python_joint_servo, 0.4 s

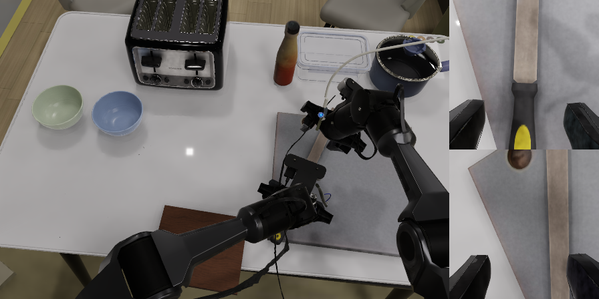R joints 5 115 -96 12 56 34, 467 -188 138, 30 22 -93, -44 -83 -34, 55. L joints -63 130 -110 19 55 -44, 325 -134 89, 40 -16 -90, -40 -92 -1, 56. Camera 6 3 866, 49 3 -87, 6 -100 0
right.servo_j([0.079, 2.012, -1.673, 0.207, 0.980, 0.587])
right.gripper.move(0.055)
left.servo_j([-1.097, 2.273, -1.923, 0.332, 0.956, -0.772])
left.gripper.move(0.056)

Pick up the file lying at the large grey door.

right.gripper.move(0.056)
left.servo_j([-1.069, 2.427, -1.933, 0.346, 0.826, -0.775])
